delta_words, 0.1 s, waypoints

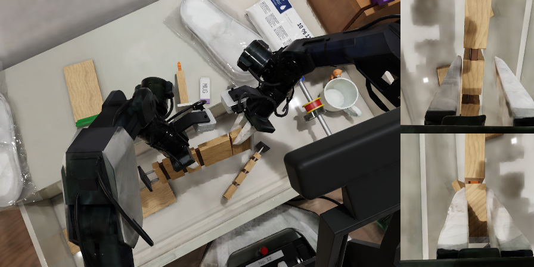R 85 725 132, -50 65 -57, -37 44 82, 18. L -22 727 81, 43 86 -27, 37 -44 -82, 32. Camera 762, 0 98 19, 100 0 0

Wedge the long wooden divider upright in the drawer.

R right 2 down 2 near 2 tipright 1 close 18 L down 2 near 3 tipaway 0 open 2
